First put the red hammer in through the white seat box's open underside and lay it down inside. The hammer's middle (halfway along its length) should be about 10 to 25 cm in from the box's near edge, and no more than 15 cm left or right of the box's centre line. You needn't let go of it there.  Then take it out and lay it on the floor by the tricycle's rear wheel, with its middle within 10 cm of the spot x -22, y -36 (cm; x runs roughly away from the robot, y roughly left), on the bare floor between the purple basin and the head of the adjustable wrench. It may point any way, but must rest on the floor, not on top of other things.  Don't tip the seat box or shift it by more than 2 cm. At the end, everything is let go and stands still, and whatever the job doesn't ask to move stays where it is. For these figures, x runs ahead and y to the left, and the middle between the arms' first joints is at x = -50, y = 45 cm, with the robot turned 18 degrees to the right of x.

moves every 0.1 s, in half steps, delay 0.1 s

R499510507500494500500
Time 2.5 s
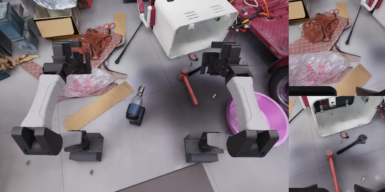C563 R583666372503565576600499497074 L424668375507566575600494496074

R499518514500486500500
R498548532497468498500
R498582544490454497500
R494624554482436497500
R487650556478422496500
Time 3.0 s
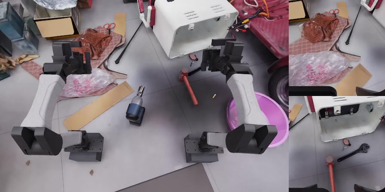C563 R584667380494561579599497510074 L424668375507566575600494496074

R483652558480414497500
R480642558486410499500
R481622567493408499500
R482602575503408500500
R484596579504408501500
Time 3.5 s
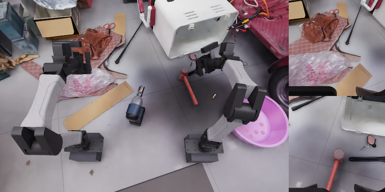C563 R584696392461572558583501556074 L424668375507566575600494496074

R487602576506408502500
R492600572509416502500
R495594569512422501500
R498570554513440503500
R498552544516454502500
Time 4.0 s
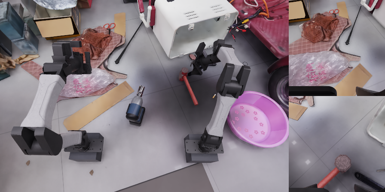C563 R583715405437573526545506589074 L424668375507566575600494496074

R497532523512472501500
R497522510508484503500
R496520499500492503500
R495524494496496505500
R496526492494498505500
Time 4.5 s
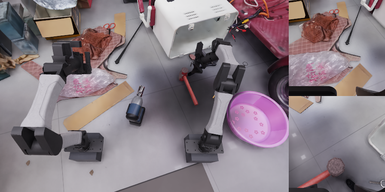C563 R583717411434572523531498595074 L424668375507566575600494496074

R495528491494498505500
R496526492494498505500
R498516493
R501508496
hold
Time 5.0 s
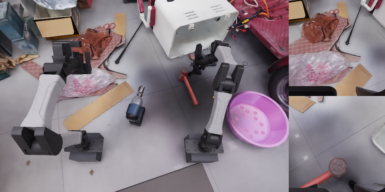C563 R582720410432571520529501596074 L424668375507566575600494496074

R504498501
hold
hold
hold
hold
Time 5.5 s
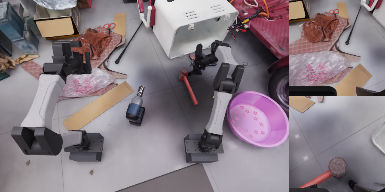C563 R583720410432570520529501596074 L424668375507566575600494496074

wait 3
R494504501
R490510503
R479522504
R468536508
R458550505494502501500
R442562496489502501500
R439564488484500501500
R444562487484502501500
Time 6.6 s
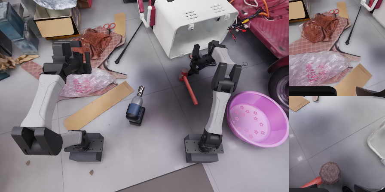C563 R579724415432570524529495596074 L424668375507566575600494496074

R460550487487502500500
R471542485488504499500
R481532482488504499500
R486526482488502499500
R486524482490502497500
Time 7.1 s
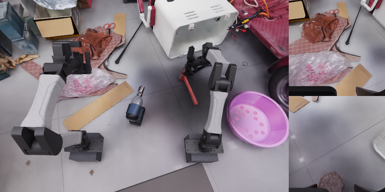C563 R574729416432569523530497595074 L424668375507566575600494496074

R486524482490500497500
R488522483490500497500
R488520483491500498500
R489518484492500497500
R494514488494502498500
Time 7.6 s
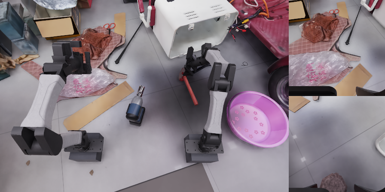C563 R573731414432570521529500596074 L424668375507566575600494496074

R498506496
R502498501
R503496502
R502494504
R502494504
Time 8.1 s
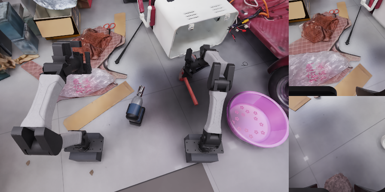C563 R572733413433571520530502595074 L424668375507566575600494496074

R500494503
R502494501
R502494501
R502492501
R500492503
R500492503
R500492503
R500492503
R500492503
R500492503
R500492503
R500492503
R500492503502500501460
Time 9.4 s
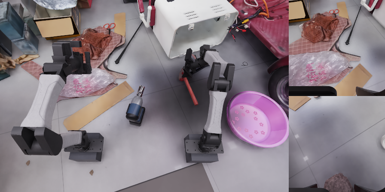C563 R572733413433571520530502595074 L424668375507566575600494496074

R500494503502500501460
R500494500500500500460
R501494498500500500460
R500494500500500500460
R502494501500500500460
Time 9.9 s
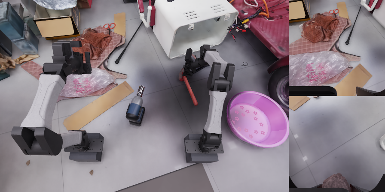C563 R572733414433571521530501595053 L424668375507566575600494496074

R500494503
R500494503
R499494502
R500494503
R499486504
R499478504
R501464506504502501490
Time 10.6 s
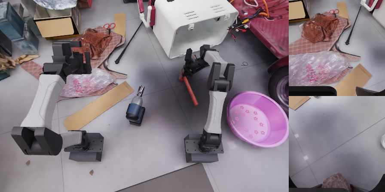C563 R573733413433572519530502595053 L424668375507566575600494496074

R500448510506506502490
R502442507508520503490
R505438504508534503490
R507436498505546504490
R507432498504552505490
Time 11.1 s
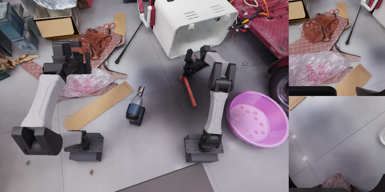C563 R574733411437573525539502592053 L424668375507566575600494496074

R507430498504556505490
R508426499505556506490
R509424502507558508490
R508422506511558509490
R505422509514558508490
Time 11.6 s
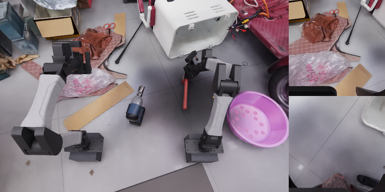C563 R577733407451576543568503573053 L424668375507566575600494496074

R506422512515556507490
R505422514515556507490
R504422518518556506490
R505422519519556505490
R506422522520556503490
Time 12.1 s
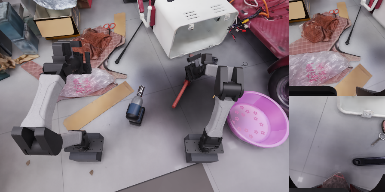C563 R580733404471578555590503544053 L424668375507566575600494496074

R510420523522556502490
R512420524524558501490
R515420527526558500490
R518420529527560498490
R520420530527560498490
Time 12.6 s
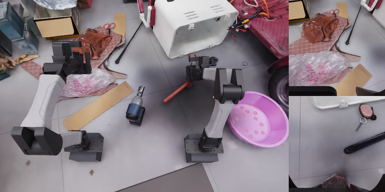C563 R582733400492580559599501512053 L424668375507566575600494496074

R522420530528560496490
R524420528529562495490
R526420528529562495490
R529420528529564492490
R532420527529564492490
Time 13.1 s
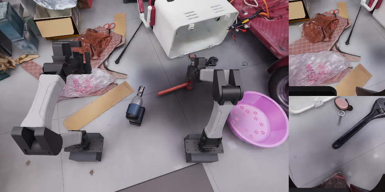C563 R584733398514580558598498478053 L424668375507566575600494496074

R535420527529566489490
R535422530529566489490
R537420534530566488490
R539422541531566486490
R539422548534566486490
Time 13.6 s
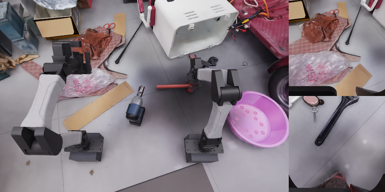C563 R587733392535582545584494446053 L424668375507566575600494496074

R537422557536566483490
R534424567539566482490
R529424570540566481490
R526426574542564479490
R525428575540564478490
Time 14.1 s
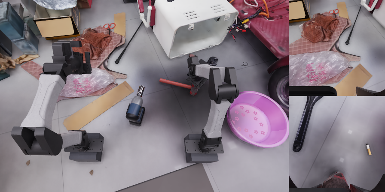C563 R590733388552582526560487421053 L424668375507566575600494496074

R525432575540564475490
R526434574540564475490
R528436572539562472490
R527438569539560472490
R529446568538550471490
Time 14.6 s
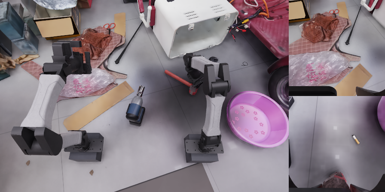C563 R590732389561580502525484404053 L424668375507566575600494496074

R528456565538540471490
R528466562535524471490
R527472554529512472490
R528472549525504474490
R526478545521500476490
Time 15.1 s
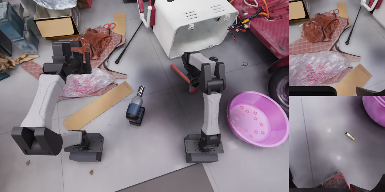C563 R590733392563577494502490401053 L424668375507566575600494496074

R525484542518498476490
R525490540517498478490
R526494538517498478490
R526498535514498478490
R524504528513500480490
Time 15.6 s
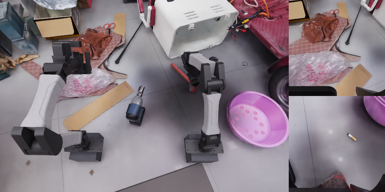C563 R591733393565576496502493400053 L424668375507566575600494496074

R523504526510500480490
R523502526510500480490
R523502526510500480490
R523502526512500481490
R523502526512500481490
R522502524510500480490
R521502519509500482490
R517502511505500486490
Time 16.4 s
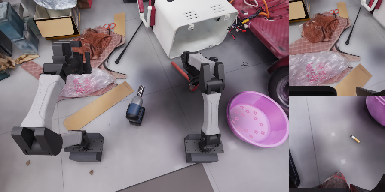C563 R592733396568573499503496400053 L424668375507566575600494496074

R514502508503500490490
R514502505503502492490
R510502503502502494490
R506502502
R503502502
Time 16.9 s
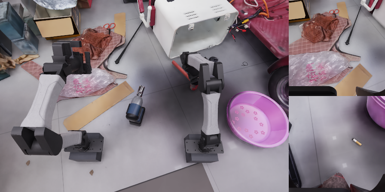C563 R593733397571571500503497400053 L424668375507566575600494496074

hold
hold
hold
hold
hold
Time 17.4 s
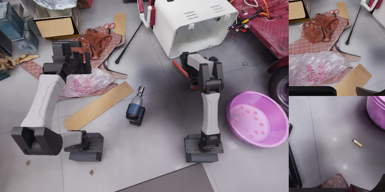C563 R593733397572570501503498400053 L424668375507566575600494496074

R498502499500500503523
R498502496500500503523
R496496495499500502521
R490494480492498507500
R483484477489494507500
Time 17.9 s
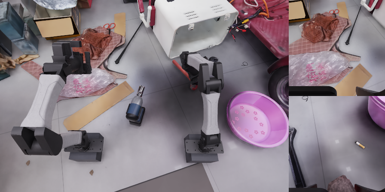C563 R594732399574567503502502400074 L424668375507566575600494496074

R477470474489490507500
R474460472492470501500
R471450472495452496500
R468448460490430490500
R467454451482416481500
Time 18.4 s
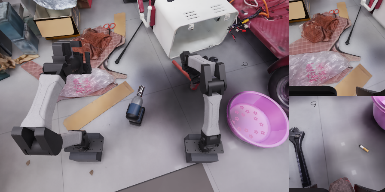C563 R594727401576563516512511401074 L424668375507566575600494496074

R474470439475408473500
R484488429469404468500
R493506424467400464500
R495520425467398464500
R490528431468392463500
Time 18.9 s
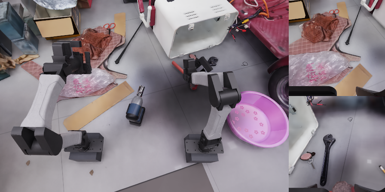C563 R591715399565542563561520423074 L424668375507566575600494496074

R492534438471392462500
R485536448477388464500
R475534458486386469500
R467534467494382475500
R459534471499380482500
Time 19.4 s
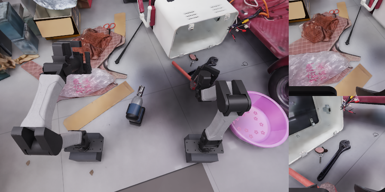C563 R597715395539531587590509457074 L424668375507566575600494496074

R448540472504378485500
R437552467504376488500
R429554460505376491500
R425540462511376493500
R426514471516392495500
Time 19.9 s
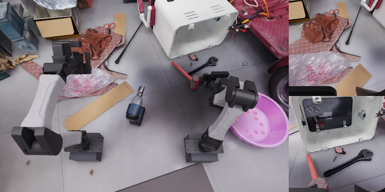C563 R602719395490522597599505509074 L424668375507566575600494496074

R429502470516410495500
R432502467511434496500
R441506465507452498500
R453512466501466498500
R462514468498472499500
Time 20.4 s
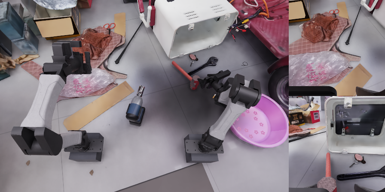C563 R597718395458514590591502542074 L424668375507566575600494496074

R466514471498478499500
R471512472500480497500
R474510475500482500500
R477510477499486502500
R480512480496490502500
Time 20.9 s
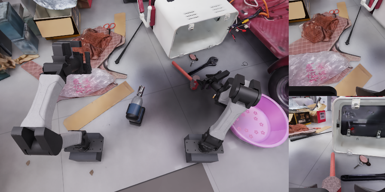C563 R595718393452514586587500549074 L424668375507566575600494496074

R485510486496494502500
R493506492
hold
hold
hold
